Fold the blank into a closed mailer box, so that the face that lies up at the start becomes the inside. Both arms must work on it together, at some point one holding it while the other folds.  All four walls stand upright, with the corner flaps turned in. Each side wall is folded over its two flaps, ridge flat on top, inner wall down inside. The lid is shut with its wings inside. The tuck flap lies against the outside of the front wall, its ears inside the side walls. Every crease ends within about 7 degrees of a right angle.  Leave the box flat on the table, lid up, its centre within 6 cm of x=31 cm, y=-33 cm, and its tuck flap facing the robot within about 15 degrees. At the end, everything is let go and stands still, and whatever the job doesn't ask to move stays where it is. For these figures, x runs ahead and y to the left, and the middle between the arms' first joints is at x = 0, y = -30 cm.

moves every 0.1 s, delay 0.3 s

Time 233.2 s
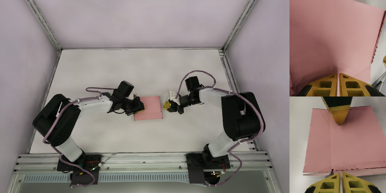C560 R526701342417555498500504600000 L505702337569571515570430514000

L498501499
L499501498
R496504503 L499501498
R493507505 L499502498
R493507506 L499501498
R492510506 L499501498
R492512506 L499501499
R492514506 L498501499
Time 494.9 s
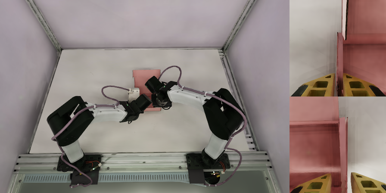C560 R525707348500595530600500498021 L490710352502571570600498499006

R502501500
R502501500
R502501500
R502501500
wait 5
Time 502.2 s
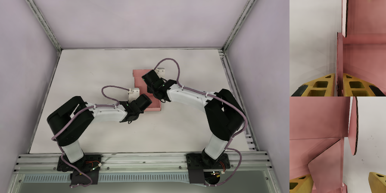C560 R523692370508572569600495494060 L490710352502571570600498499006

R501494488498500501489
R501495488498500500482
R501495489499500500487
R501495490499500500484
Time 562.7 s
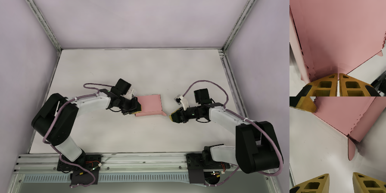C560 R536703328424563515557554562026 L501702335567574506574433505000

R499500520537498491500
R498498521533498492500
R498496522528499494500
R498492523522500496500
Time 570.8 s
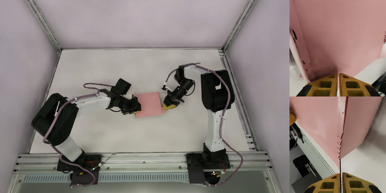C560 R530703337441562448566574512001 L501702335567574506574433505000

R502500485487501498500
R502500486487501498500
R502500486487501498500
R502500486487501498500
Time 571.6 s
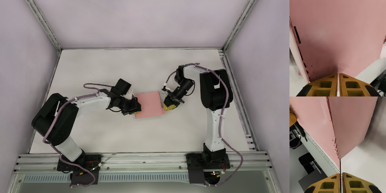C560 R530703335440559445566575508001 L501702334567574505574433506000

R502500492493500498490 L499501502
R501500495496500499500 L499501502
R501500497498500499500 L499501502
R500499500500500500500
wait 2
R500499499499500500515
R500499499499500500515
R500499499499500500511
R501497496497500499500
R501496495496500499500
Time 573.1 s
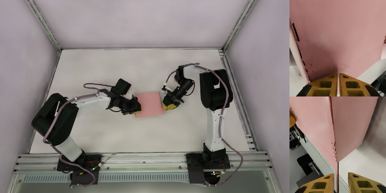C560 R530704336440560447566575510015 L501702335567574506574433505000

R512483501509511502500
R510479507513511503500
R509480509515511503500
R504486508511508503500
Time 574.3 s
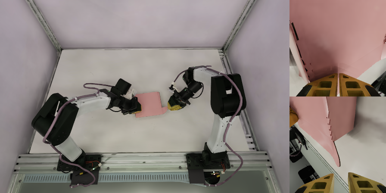C560 R535701335435564460568573505015 L501702335567574506574433505000

R498499501
hold
hold
hold
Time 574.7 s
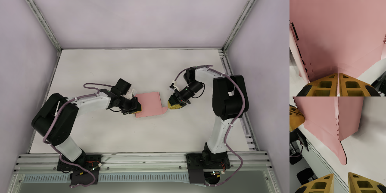C560 R535699336433564463566574507015 L501702335567574506574433505000

hold
R500500500506496502486 L500495498
R500498500513492504486 L500490498
R500497500518488505500 L500488498
R500494500523485506500 L501484499
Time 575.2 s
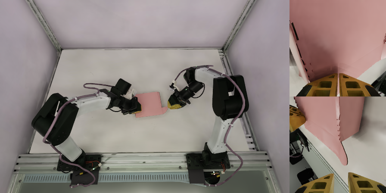C560 R535699336432564463566575507004 L501702335567574506574433505000

R500494501525484507500 L501484499
R501495501526483506500 L501485499
R501497501526483506500 L500485505
R501497501526483506500 L499486510
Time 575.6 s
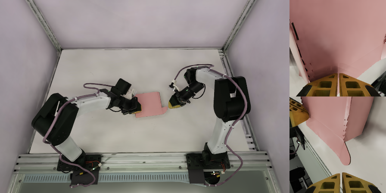C560 R535698337431565467560576525000 L501702335567574506574433505000

R500499501527482505500 L499486515
R498500502527482505500 L500487519
R497502502528482505500 L501487517501501497500
R496503502528482505500 L502487513502501497500
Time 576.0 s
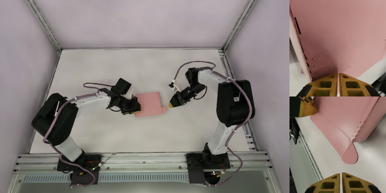C560 R535696337430566472550572549000 L500702335565576504576435507000

R496504502528482505500 L503490510502501497500
R496504503528482505500 L503492509502501497500
R496504504528482505500 L503494509502501497500
R495504504529482505500 L503496509502501497500
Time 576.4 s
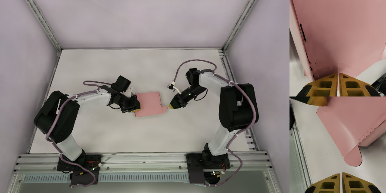C560 R534697338430567477539563567000 L499702337565576504576435507000

R495504505529483506500 L503497509503501497500
R494503505529483506500 L503498508503501497500
R494502506529483506500 L504499508503501498500
R493501506529482507500 L503500508503501498500
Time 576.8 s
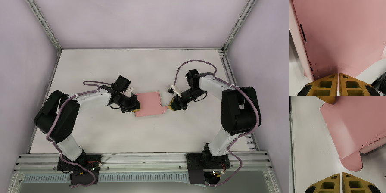C560 R533698338429568483523546586000 L499702337566575503575434507000

R493501505529482507500 L503500508503501498500
R493501505529482508500 L503500508503500498500
R492500504525485507500 L503500508502500498500
R492499505521487506500 L502500508
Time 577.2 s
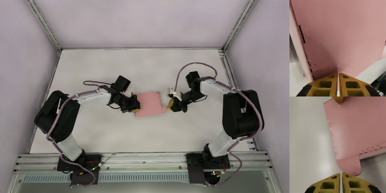C560 R532700340427567488508526596000 L499702337566575503575434507000

R492497506516491505500 L502500507
R493497505511494504500 L502500507
R494497503508496503500 L502500507
R495497502506496502500 L502500507
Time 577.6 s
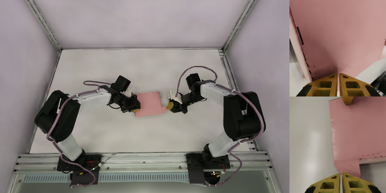C560 R531701340425566491496509600000 L500702337566575503574434507000

R495496502506497501500 L502500507
R496496502505497501500 L502500507
R496496502504498501500 L502500507
R498498501502499501500 L502500507
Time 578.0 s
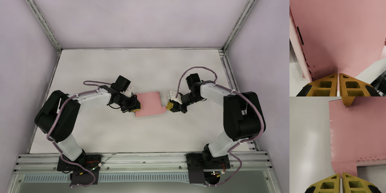C560 R531701341425565492495506600000 L500702337566575503574434507000

L502500507
L502500507
L502500507
L502500507
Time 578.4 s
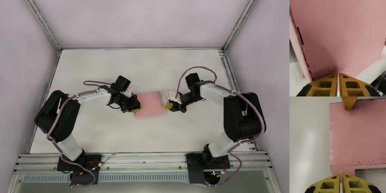C560 R530700341424565493493502600000 L500702337566575503574434507000

R500501504500499500500 L502500506
R500502509500498500500 L501500505
R500502508 L501500504
R500502508 L501500503
R504508505 L501499502
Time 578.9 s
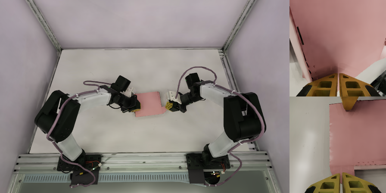C560 R529700342424564493492502600000 L500702337566575503574434507000

R507513504497500499500 L500499501
R508516504496500499500
R509517504497500499500
R509517504497501499500
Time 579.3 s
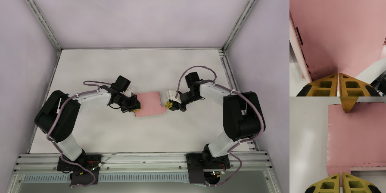C560 R529699343424564493490499599000 L500702338567574503574433507000

R507518504497501499500
R505519503497501499500
R504522502497501499500
R503522500496502499500
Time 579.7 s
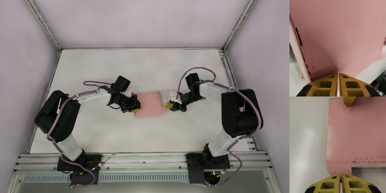C560 R530703343424564492489499599000 L500702338567574503574433506000

R502522499496502499500
R500521499496502499500
R499520499496502499500
R500518499495502499500
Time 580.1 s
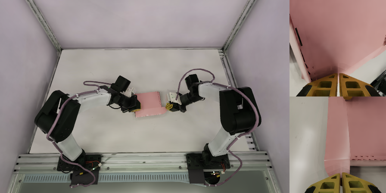C560 R530706344424564492488498599000 L500702338567574503574433506000

R499516498495502499500
R498516497494502499500
R497515496494502499500
R496517495494501499500
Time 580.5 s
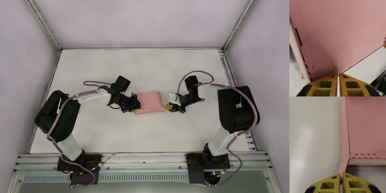C560 R530708345424564494489496599000 L500702338567574503574433506000

R495517495494501498500
R495518495494501498500
R495518495495500498500
R495518495495500498500
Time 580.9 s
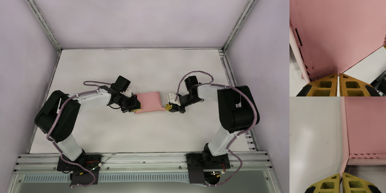C560 R530708344423564494490498599000 L500702338567574503574433506000

R495517496496500498500
R495517496496500498500
R495518496496499498500
R495518496497499498500
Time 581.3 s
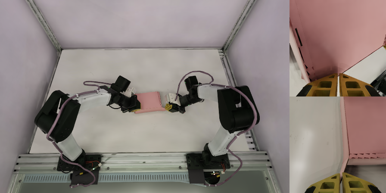C560 R530708344423564494491499600000 L500702338567574503574433506000

R495517496497499498500
R495517496497499498500
R495517496497499498500
R495518496497499498500
R497512497497499498500
R499507498497499498500
R500502499497499498500
R502497500497499498500
R503492502497499498500
R505487502497499498500
R507485501497500498500
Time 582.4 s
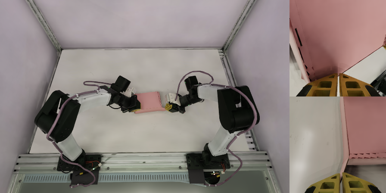C560 R530708344423564494491500600000 L500702338567574503574433506000

R509483499496500498500
R508487498496500498500
R508491500497501499500
R507495499496501499500
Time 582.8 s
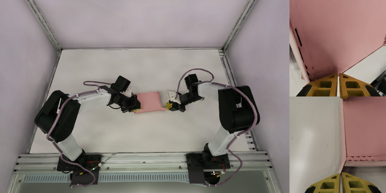C560 R530705345423564492489499599000 L500702338567574503574433506000

R506497499496502499500
R505496500497502499500
R504496501497502499500
R504496501497502499500
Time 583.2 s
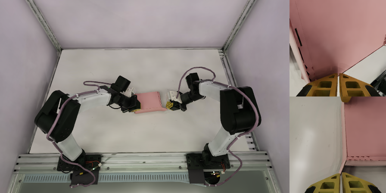C560 R531704345424564492488499599000 L500702338567574503574433506000

R502497501
hold
hold
hold
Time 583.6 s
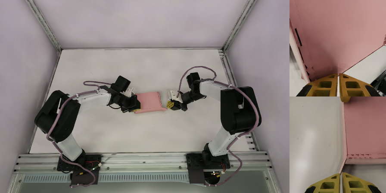C560 R532703345424564491489501599000 L500702338567574503574433506000

hold
hold
R503502500500504503524 L499490501
R506503499499508507524 L499481501
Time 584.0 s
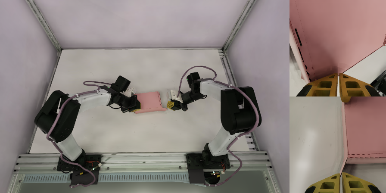C560 R532703344424564491490502599000 L500702338567574503574433506000

R507504497498511511517 L499475501
R506506496498512513500 L500468502
R504506498499512515500 L501468502
R503505500501512515500 L503469504504500497500
R502504501502512516500 L506470509505501495500
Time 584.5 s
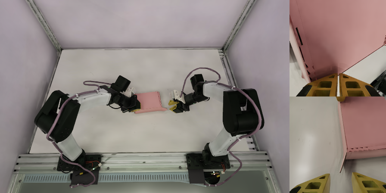C560 R535703343420559496500506600024 L499702337565576503575435507000

R501504502502512516500 L508471514506501495500
R499505503503512516500 L508472518506501494500
R497505504503512516500 L509473521506501494500
R496504505503511515500 L509480519506501494500
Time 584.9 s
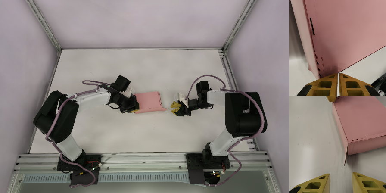C560 R537706341413549506513511599024 L498702336563578501578438510000

R496502508504510514500 L509485515505501494500
R497502509504509512500 L508488512505502494500
R497503506504506509500 L508488512505502494500
R498502504504503506500 L509489512506502493500
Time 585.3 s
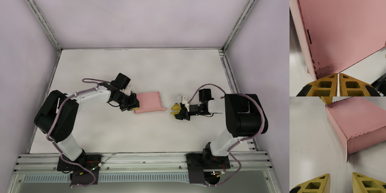C560 R537708341409538517524515596024 L498701338563578502578438509000

R498500503504501504500 L509490512506501493500
R499501500503500503500 L509491512506501493500
R499504497 L507490510505501494500
R499505495 L507490509504501494500
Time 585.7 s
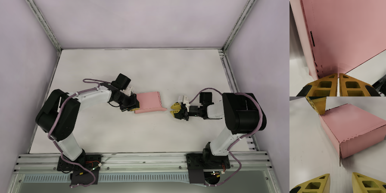C560 R536707343408532523528515595024 L498702339563578502577437509000

R499505496 L506490508504501495500
R500502498 L506490508504501495500
L506490508504501495500
L505491507503501495500
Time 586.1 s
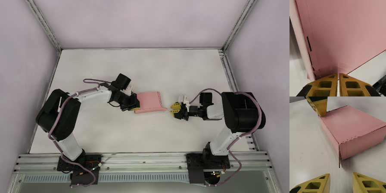C560 R536709342407531522528516595024 L498702339563577503577437508000

L505491505502501496500
L505492503502502496500
L505493501501502497500
L504493501501501497500
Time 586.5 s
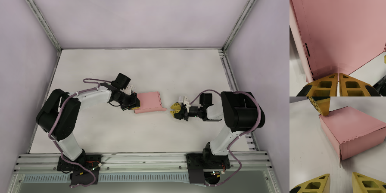C560 R536708343407530523528514595024 L499702341564576505576435507000

L503494501
L502495501
L502496501
L501496501
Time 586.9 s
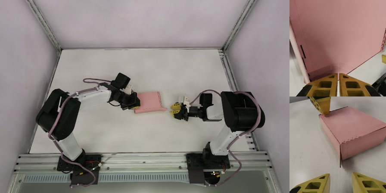C560 R536708343407530523528514595024 L499701341566575504575434506000

L501496502
L501497501
L501497501
L501497501
L500497501
L500497501
L500497501
L500497501
L500497501
L500497501
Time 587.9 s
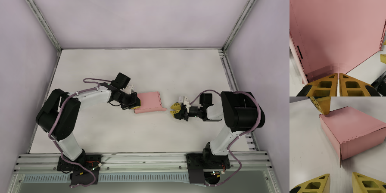C560 R536708343407530523528514595024 L500701341567574505574433505000

L500497501
L500497501
hold
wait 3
L500502500
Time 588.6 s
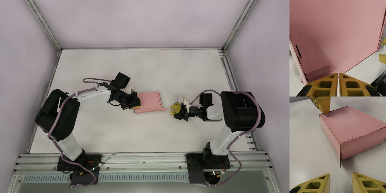C560 R536708342407530523528514595024 L500700341567574505574433505000

L500504500
L500506500
L500508500
L500509500
L499510499
L499511498
L498512497
L498513497
L498514496497500502500
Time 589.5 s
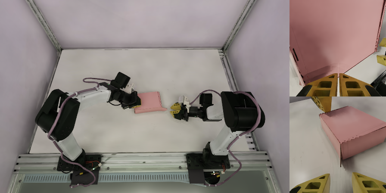C560 R536708342407530523528514595024 L500699342568573506573432504000

L497515496497500502500
L497516496497500502500
L497516496497500502500
L497516495497500502500
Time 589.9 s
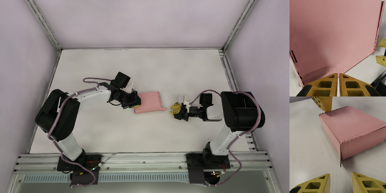C560 R536708342407530523528514595024 L501699343568573507573432504000

L497516495497501502500
L497516495497500502500
L497516495497500502500
L496515494497500502500
L497512495497500502500
L498506497
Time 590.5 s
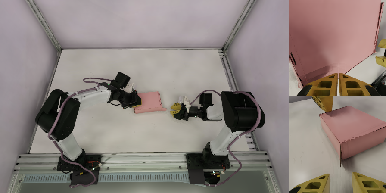C560 R536708342407530523528514595024 L501700343568573507573432504000

L499504498
L499504498
L499504498
L499504498
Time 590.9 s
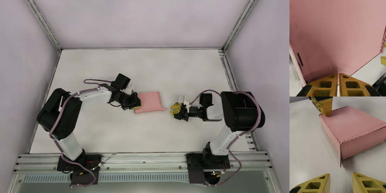C560 R536708342407530523528514595024 L500702342568573506573432505000

L500500500500500500500
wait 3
L500501500
hold
L500501499
L500501498
L500501497
L500501496
L500501495
L499501495
L498501494
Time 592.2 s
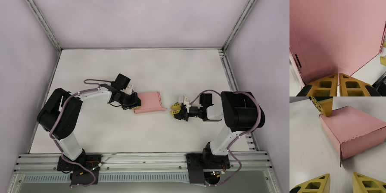C560 R536708342407530523528514595024 L501702342568573506573432504000

L498501494
L498501494
L497501494
L497501494
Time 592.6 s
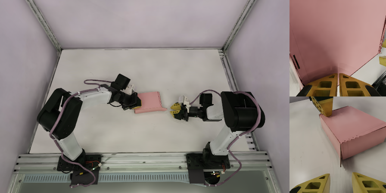C560 R536708342407530523528514595024 L501702342569572506572431504000

L496501494
L496501494
L497501494
L496501494
L497501494
L496501493
L496501492
L496501491
L496501490499500503500
L496501489499500503500
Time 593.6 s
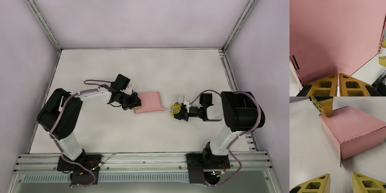C560 R536708342407530523528514595024 L501702342569572507572430504000

L496501488498500503500
L496501487498500503500
L496502486498500504500
L496501487497500504500
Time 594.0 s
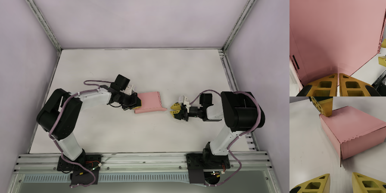C560 R536708342407530523528514595024 L501702342570571508571430504000

L496501487497500504500
L496501487497500504500
L496501488498500504500
L496501487498500504500
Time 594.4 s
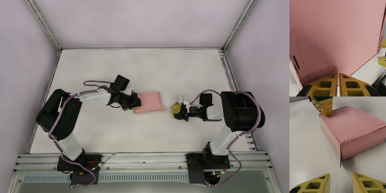C560 R536708342407530523528514595024 L501702342570571508571429504000

L496501489498500504500
L496501493498500503500
L496501496498500503500
L497501497
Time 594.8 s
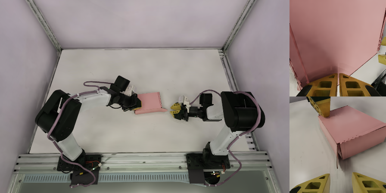C560 R536708342407530523528514595024 L501702340570571508571430504000

L498501498
hold
hold
hold
